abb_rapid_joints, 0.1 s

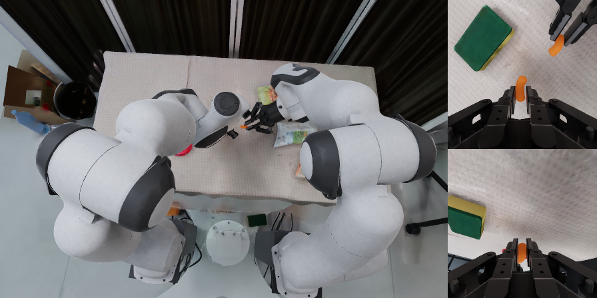R joints 17 21 -7 -132 63 124 -26, 446 -41 75, -19 68 -70, -89 -43 -17, 11. L joints -13 5 -11 -151 24 163 -50, 417 58 93, 18 4 -98, -66 -74 -15, 14. Camera 26 28 1081, 30 2 -95, 9 -100 1
T_ROB_R: MoveAbsJ [16.7,20.8,-7.1,-131.7,63.0,124.3,-25.7], vmax, fine, tool0;
T_ROB_R: g_MoveTo 11.3;
T_ROB_L: MoveAbsJ [-13.2,4.7,-10.7,-151.1,24.3,162.6,-49.6], vmax, fine, tool0;
T_ROB_L: g_MoveTo 14.3;

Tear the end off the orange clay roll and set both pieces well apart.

T_ROB_R: MoveAbsJ [19.3,19.6,-8.6,-132.5,56.6,129.8,-18.4], vmax, fine, tool0;
T_ROB_R: g_MoveTo 0.4;
T_ROB_L: MoveAbsJ [-10.0,5.3,-10.8,-152.0,15.0,161.8,-37.4], vmax, fine, tool0;
T_ROB_L: g_MoveTo 0.2;
